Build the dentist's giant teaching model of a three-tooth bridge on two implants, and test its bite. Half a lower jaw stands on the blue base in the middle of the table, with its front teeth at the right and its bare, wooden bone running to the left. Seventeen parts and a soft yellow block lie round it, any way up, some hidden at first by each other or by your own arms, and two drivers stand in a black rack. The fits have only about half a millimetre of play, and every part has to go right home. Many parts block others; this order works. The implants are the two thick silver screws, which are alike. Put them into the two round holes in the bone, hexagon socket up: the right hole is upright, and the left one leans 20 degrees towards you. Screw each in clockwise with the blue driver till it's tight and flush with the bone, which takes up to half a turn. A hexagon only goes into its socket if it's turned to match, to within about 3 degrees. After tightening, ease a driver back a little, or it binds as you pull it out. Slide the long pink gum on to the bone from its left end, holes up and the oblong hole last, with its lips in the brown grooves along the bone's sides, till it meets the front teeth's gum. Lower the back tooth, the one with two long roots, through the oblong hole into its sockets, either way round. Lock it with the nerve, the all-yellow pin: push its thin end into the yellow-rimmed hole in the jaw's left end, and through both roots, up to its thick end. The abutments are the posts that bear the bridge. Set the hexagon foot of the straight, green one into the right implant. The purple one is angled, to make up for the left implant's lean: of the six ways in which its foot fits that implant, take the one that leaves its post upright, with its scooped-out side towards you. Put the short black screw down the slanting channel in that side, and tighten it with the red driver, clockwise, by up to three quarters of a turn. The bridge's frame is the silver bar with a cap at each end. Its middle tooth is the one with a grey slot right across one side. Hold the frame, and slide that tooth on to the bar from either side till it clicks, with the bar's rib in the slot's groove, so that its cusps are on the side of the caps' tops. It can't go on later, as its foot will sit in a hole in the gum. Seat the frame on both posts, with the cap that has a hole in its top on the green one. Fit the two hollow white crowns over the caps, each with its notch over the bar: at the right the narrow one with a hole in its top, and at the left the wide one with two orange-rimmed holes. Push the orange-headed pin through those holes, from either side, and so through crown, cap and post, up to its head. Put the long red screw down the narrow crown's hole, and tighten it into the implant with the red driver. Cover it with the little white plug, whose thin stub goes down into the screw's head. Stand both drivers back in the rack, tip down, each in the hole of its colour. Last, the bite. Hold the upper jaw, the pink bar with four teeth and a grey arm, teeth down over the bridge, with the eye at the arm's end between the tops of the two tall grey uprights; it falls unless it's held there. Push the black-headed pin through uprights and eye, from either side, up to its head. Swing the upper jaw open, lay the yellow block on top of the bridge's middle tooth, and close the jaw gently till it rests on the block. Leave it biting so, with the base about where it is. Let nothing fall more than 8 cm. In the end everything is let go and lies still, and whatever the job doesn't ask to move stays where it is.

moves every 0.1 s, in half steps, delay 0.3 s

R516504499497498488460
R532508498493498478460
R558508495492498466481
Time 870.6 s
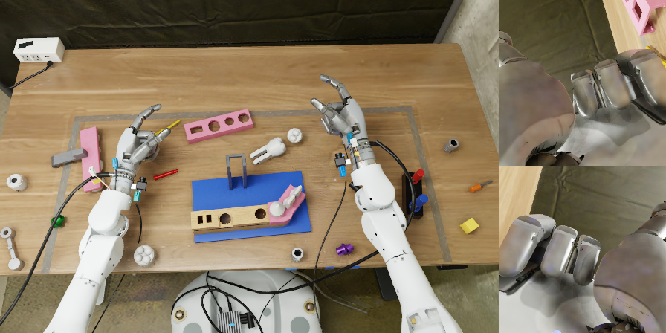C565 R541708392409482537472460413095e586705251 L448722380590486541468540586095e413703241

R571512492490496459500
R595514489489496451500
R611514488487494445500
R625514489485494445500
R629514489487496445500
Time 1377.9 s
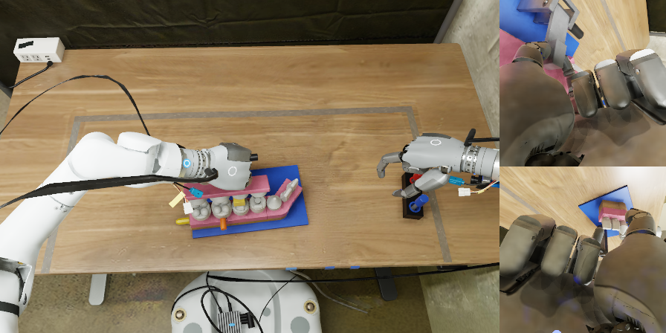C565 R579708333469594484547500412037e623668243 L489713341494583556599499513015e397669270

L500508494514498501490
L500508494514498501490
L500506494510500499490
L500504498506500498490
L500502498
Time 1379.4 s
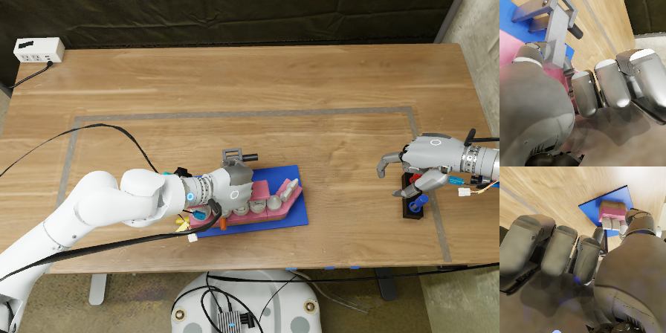C565 R579708333469594484547500412037e623668243 L489716339492570571599498513015e392674260

L500502500500500500519
L500502500500500500519
L500502500500500500512
hold
hold
hold
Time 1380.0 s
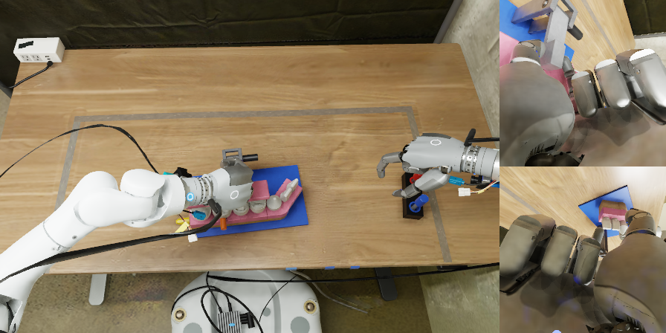C565 R579708333469594484547500412037e623668243 L489716339492569572599498513027e392674260

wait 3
L500496498
L500492496
L500486492
L499480490
L501472484
L501466482
L494470496498492492500
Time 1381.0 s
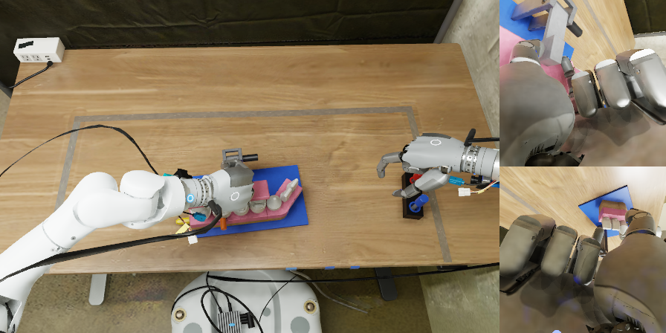C565 R579708333469594484547500412037e623668243 L490715337493570571599498513028e391674259

L487476509493484486500
L477482517487476479500
L471480520483472473500
L455478526482466469500
L444478527480462465500
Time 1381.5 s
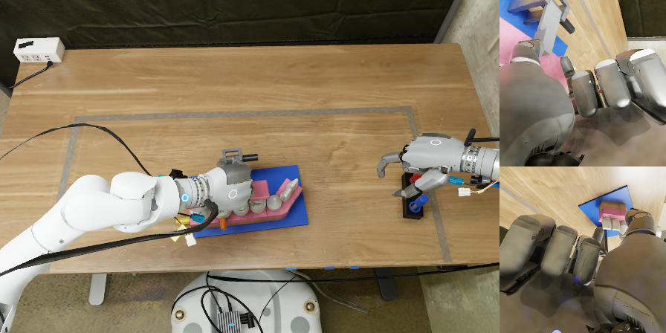C565 R579708333469594484547500412037e623668243 L490708335493572569598492518028e390672258

L432480526478460463500
L423482526478460465500
L409486525478460467500
L401488523478458467500
L385494518476458467500
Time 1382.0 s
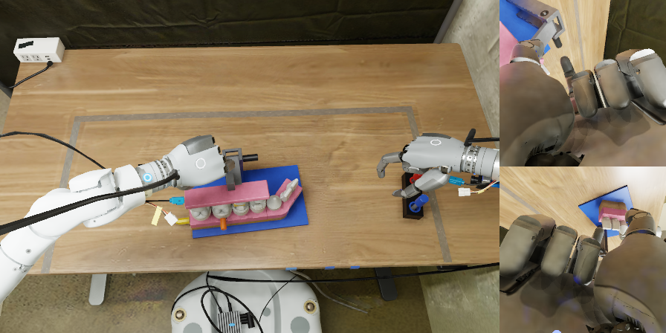C565 R579708333469594484547500412037e623668243 L481701340500584554582469548028e384671246

L375498509474460469500
L364508499471464472500e498508434
L362512491469468474500e505530440
L365514477463474472500
L366512467463482476500
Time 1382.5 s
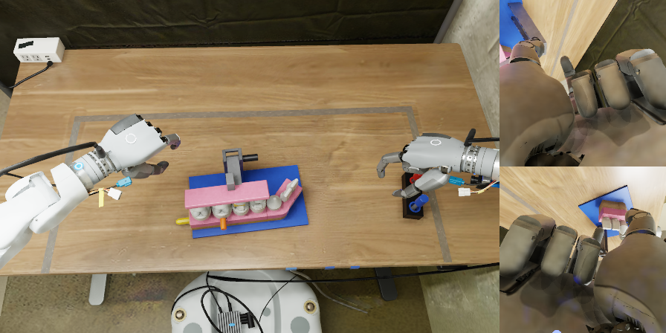C565 R579708333469594484547500412037e623668243 L453696345515593535545462581028e377662229

L376516455465492484500
L387520446465500488500e496488506
L409518445470508494500e499494520
L428512452478512497500
L450508459486514501500
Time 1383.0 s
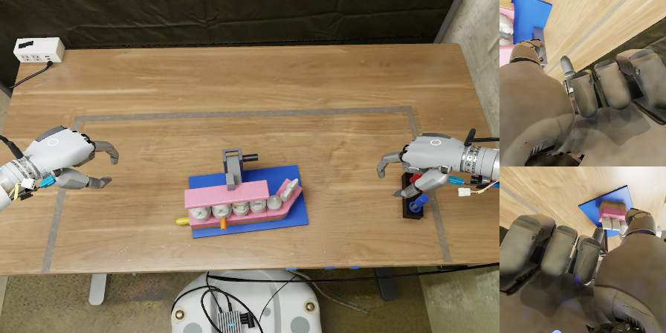C565 R579708333469594484547500412037e623668243 L426699337531595510526481595028e377663221

L460510468490512505500
L479506483494506504500e503512514
L492502498e506520506
L502494506
L500492504
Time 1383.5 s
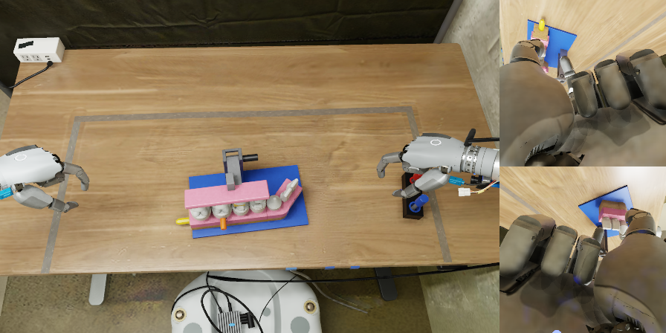C565 R579708333469594484547500412037e623668243 L409703324532594488536500593028e376660225

L500496502
hold
hold
hold
hold
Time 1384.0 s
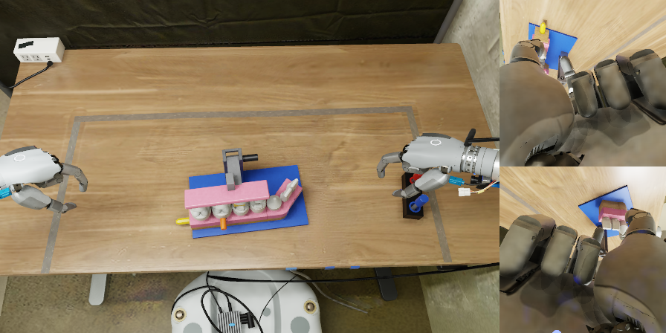C565 R579708333469594484547500412037e623668243 L409703324532594487536500593028e377662226

hold
hold
hold
hold
hold
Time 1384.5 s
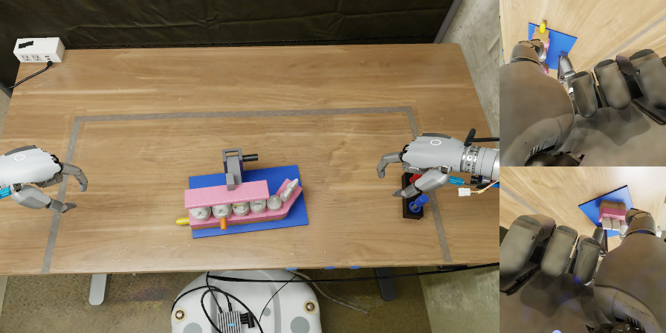C565 R579708333469594484547500412037e623668243 L409703324532594487536500593028e377662226

hold
hold
hold
hold
hold
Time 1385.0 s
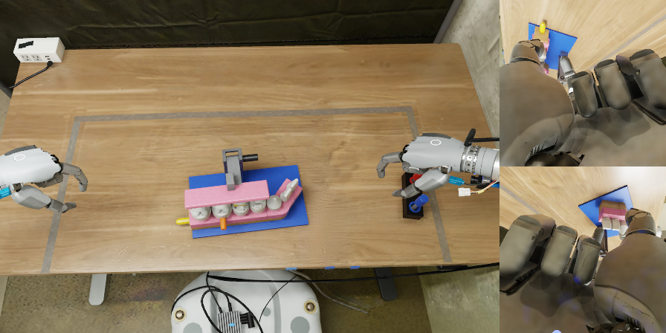C565 R579708333469594484547500412037e623668243 L409703324532594487536500593028e377662226

done
